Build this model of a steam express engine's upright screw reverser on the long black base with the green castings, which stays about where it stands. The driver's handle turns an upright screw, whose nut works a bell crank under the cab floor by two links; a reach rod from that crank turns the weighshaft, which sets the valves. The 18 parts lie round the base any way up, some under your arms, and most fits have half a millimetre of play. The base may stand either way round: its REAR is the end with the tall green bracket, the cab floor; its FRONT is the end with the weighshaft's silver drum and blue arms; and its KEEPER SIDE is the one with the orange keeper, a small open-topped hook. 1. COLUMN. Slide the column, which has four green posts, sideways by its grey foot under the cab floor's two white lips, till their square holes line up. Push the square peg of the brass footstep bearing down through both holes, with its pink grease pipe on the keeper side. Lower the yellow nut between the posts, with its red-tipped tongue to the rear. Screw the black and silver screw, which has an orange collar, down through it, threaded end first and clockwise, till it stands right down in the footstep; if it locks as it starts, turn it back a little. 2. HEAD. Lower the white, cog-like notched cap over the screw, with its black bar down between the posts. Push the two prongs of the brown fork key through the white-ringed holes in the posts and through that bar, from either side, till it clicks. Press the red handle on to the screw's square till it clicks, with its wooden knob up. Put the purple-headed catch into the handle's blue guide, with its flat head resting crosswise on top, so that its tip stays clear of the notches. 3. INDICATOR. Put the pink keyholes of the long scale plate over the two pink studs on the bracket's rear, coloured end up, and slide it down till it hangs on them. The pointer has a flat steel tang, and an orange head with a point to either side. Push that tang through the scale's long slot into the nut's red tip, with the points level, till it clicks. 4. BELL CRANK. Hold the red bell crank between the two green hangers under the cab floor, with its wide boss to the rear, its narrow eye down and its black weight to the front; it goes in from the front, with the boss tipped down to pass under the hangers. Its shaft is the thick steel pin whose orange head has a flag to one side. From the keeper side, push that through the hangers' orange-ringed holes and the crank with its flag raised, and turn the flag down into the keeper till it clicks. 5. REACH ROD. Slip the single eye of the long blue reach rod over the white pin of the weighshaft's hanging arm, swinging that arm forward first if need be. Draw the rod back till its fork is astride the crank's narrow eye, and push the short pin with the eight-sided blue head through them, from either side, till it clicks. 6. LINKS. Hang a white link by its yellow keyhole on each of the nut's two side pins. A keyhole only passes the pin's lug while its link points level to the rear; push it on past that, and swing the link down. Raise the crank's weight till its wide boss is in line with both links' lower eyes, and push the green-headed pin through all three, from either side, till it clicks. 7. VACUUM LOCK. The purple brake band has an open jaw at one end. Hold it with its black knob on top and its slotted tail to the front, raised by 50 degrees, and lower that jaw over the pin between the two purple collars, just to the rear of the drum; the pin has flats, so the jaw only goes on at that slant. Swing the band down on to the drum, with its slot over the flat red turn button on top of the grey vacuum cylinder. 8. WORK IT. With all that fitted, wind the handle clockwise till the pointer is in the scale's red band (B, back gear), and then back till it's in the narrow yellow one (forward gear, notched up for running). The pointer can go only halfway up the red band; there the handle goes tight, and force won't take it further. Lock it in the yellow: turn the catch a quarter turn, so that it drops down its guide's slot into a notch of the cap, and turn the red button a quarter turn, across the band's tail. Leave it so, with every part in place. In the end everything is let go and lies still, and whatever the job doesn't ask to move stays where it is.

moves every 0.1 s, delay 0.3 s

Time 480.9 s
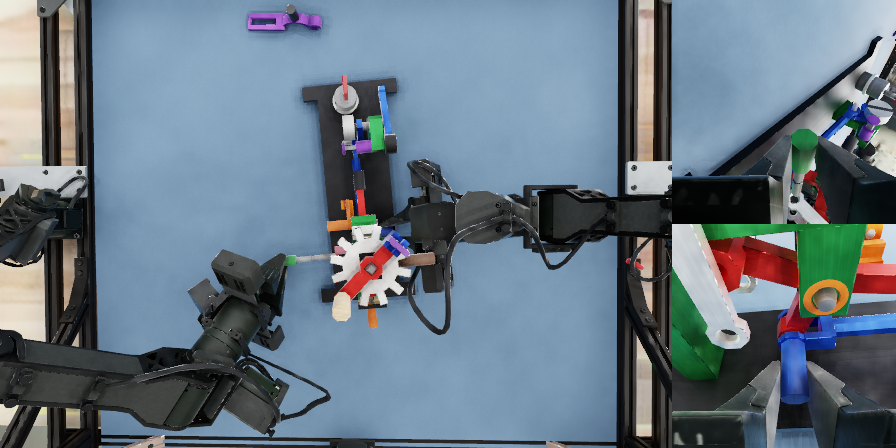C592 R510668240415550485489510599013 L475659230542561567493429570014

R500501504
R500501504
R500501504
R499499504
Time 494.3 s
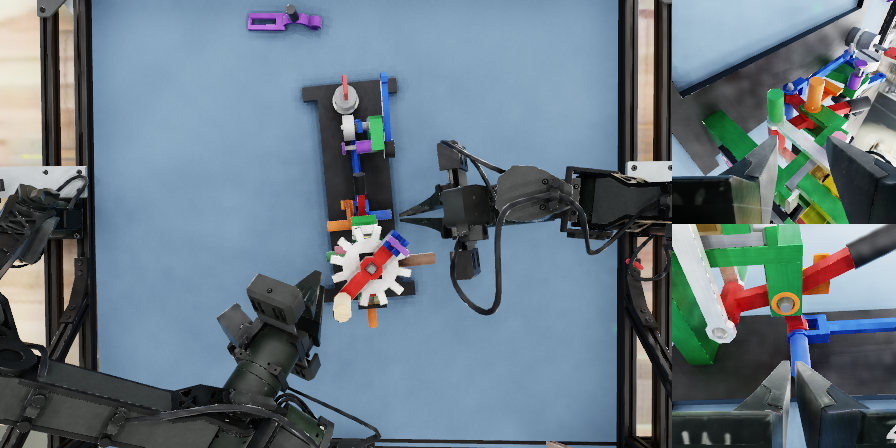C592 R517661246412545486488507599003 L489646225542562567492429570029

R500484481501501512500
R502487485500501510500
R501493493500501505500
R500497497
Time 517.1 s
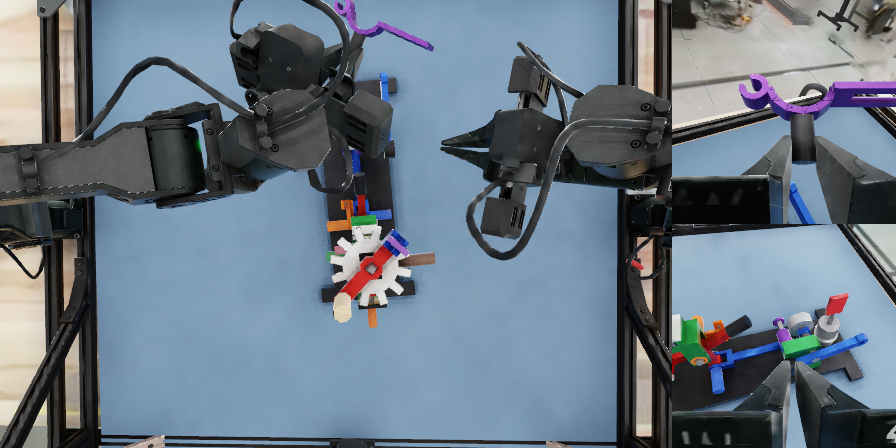C592 R526631267421559515517498599003 L500622292556543571583469453014

L501510487484491483490
L501509488483491483490
L501510489483491483490
L501509488483491482490
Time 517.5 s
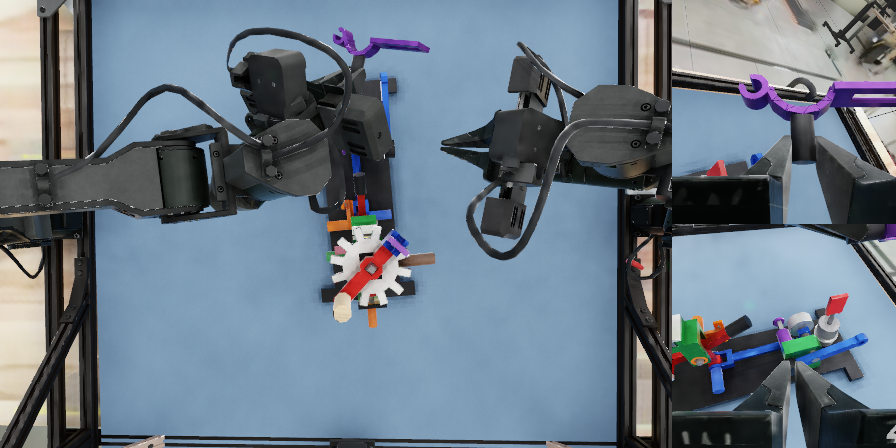C592 R526631267421559515517498599003 L501626287558543569576441473014

L500510488483491483490
L500510488483491484490
L500509489484491484490
L500509489484491484490
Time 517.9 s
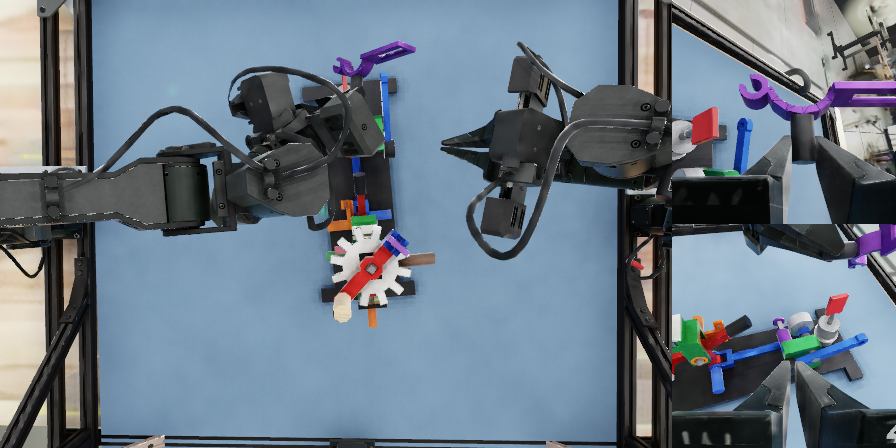C592 R526631267421559515517498599003 L501630283560544567561420498014

L499509490485491485490
L499507490485492486490
L499507490485492487490
L499508490486492488490
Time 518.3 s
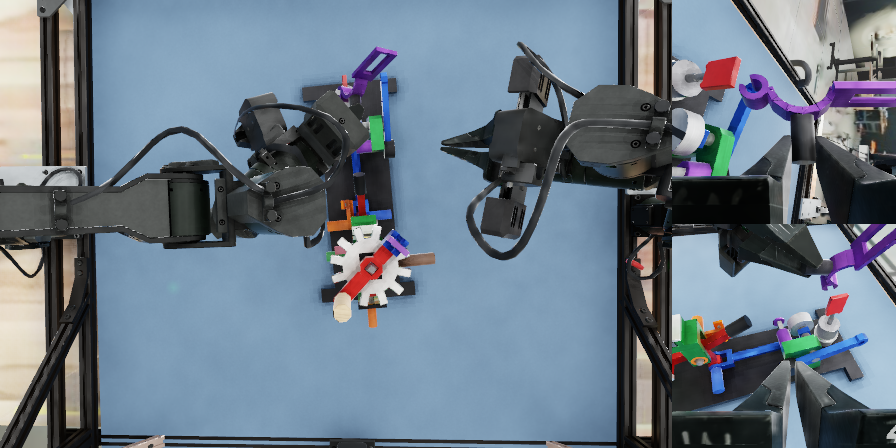C592 R526631267421559515517498599003 L501633279562544565543412520014

L499508491487492488490
L499507493488493489490
L499506493489494490490
L499505494489495490490
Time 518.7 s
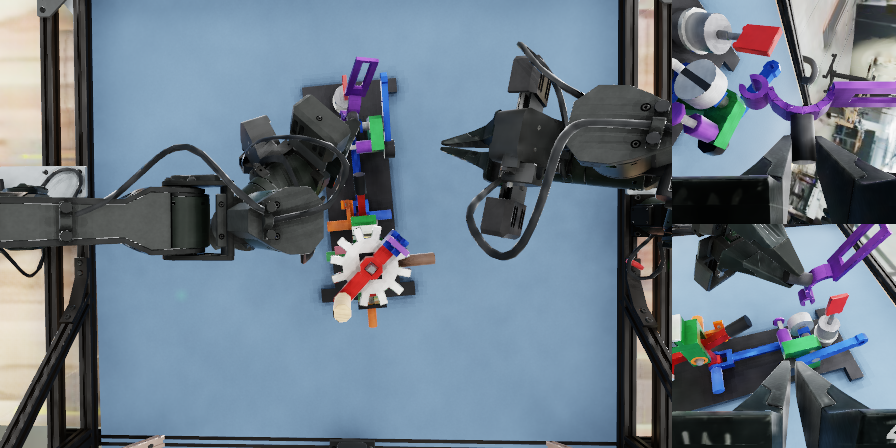C592 R526631267421559515517498599003 L500636274563545563519412543014

L499505494490495492490
L499505495492496493490
L499504496494496494490
L499503497495497496490
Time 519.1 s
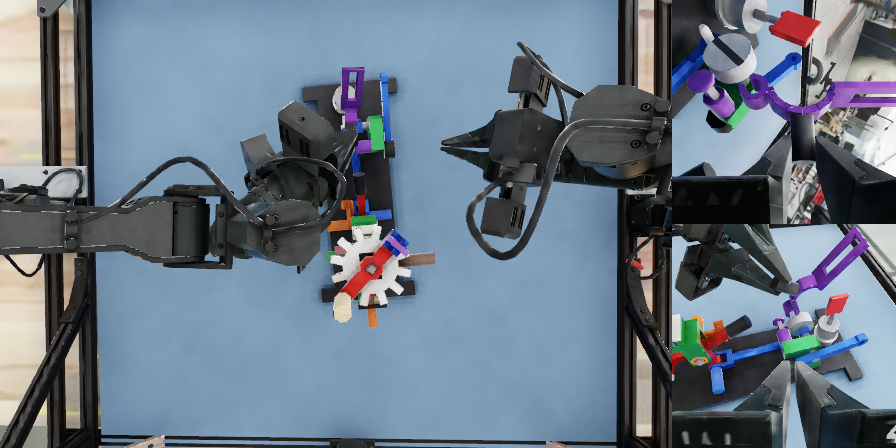C592 R526631267421559515517498599003 L500638271564545562503418557014

L499502498496498497490
L499502499498499499490
hold
hold
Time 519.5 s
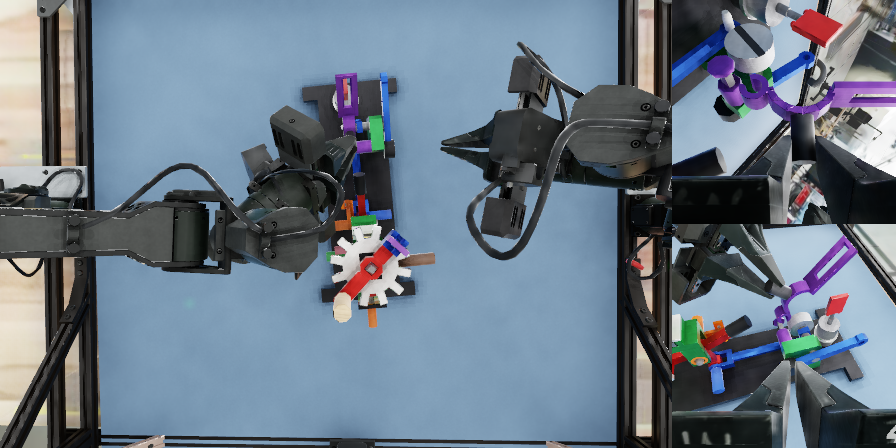C592 R526631267421559515517498599003 L499639269565545561494423563014

hold
hold
hold
hold
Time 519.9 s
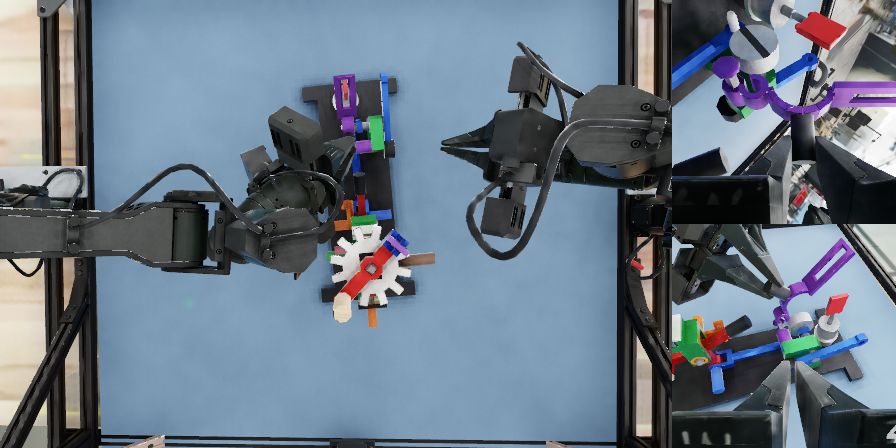C592 R526631267421559515517498599003 L499640269565546561494423564014

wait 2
L500502500
L500504501
L500506500499500499490
L501505500
L501503500
L500504499
L499506500
L499506500
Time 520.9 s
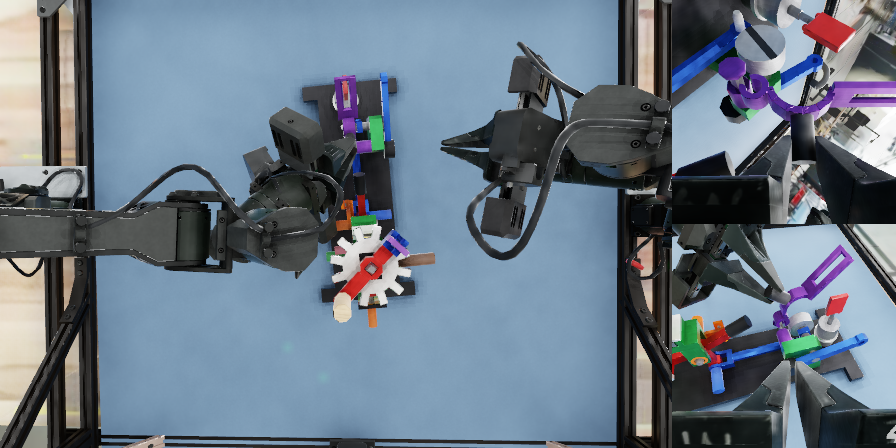C592 R526631267421559515517498599003 L500641269565545561492424565014

L500505500
L500505500
L500506500
L500506500
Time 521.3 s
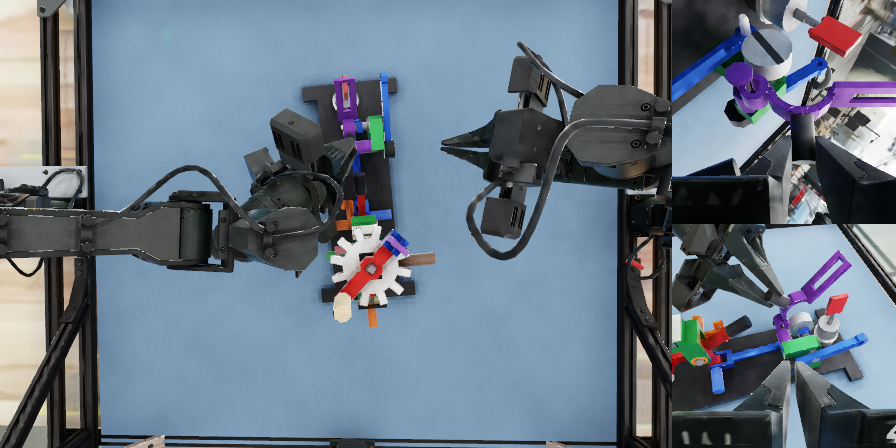C592 R526631267421559515517498599003 L500643269565545561492424565014

L500506500
L500506500
L500504500
hold
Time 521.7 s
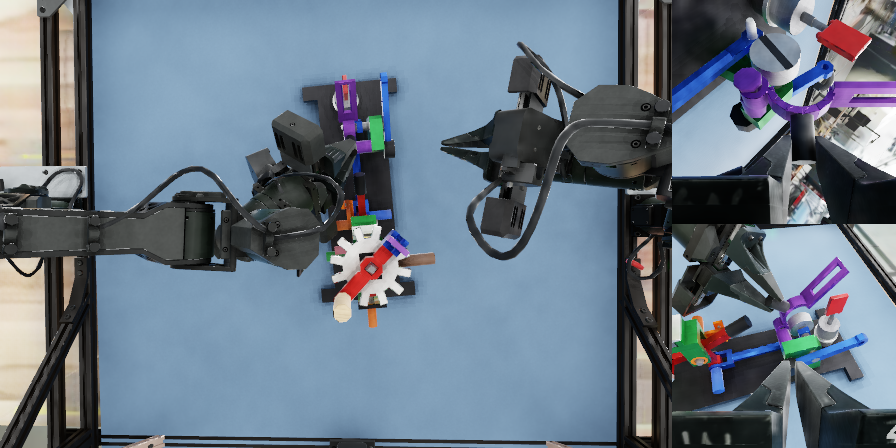C592 R526631267421559515517498599003 L500645269565545561492424565014

hold
hold
hold
L500500502496501500490
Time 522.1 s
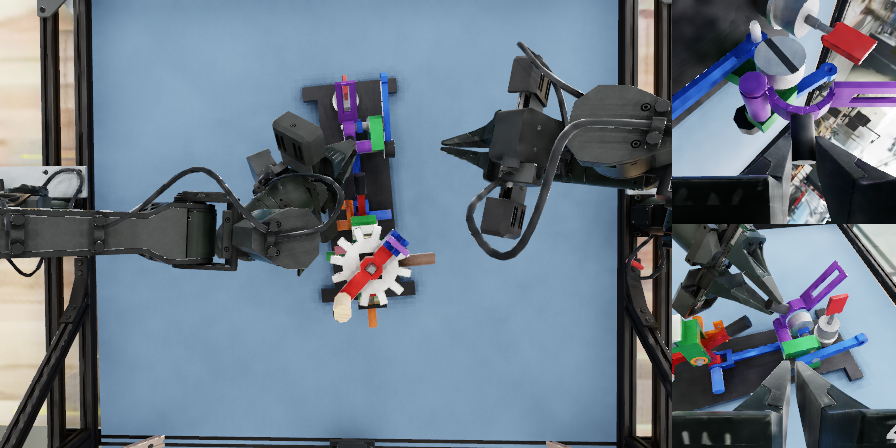C592 R526631267421559515517498599003 L500646269565545561492424565014

L500499503492501499490
L499499504492501499490
L499500504491500499490
L500500504490500499490
L500499505489500499490
L499501504491500500490
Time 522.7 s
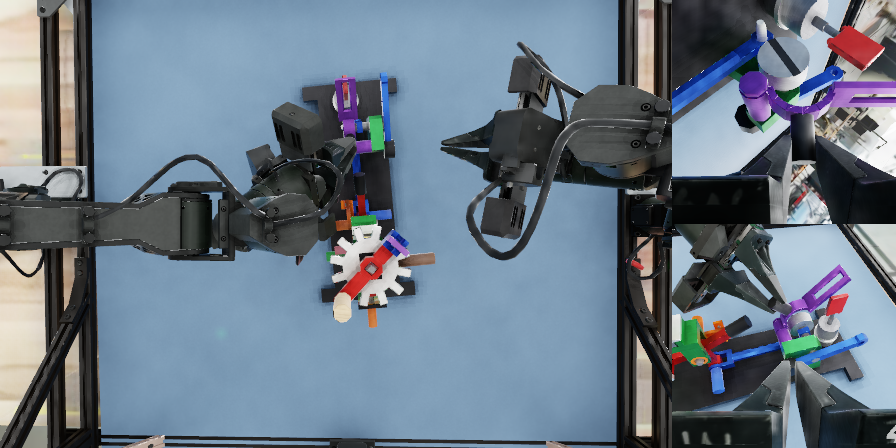C592 R526631267421559515517498599003 L499646270566550556492430571014

L500500504491500499490
L500501505490500499490
L499500505489500499490
L499500504491500499490
